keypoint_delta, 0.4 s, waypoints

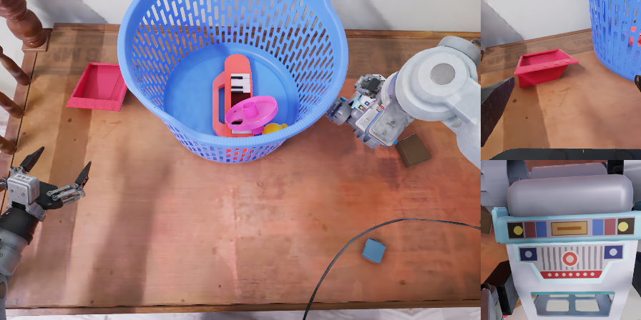R 322 650 388, 15 88 45, -81 -14 56, 77. L -324 696 270, 26 26 93, 96 4 -28, 101. Camera 865, 5 93 36, 100 -5 0

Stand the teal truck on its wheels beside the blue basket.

R507531522488468558545492495
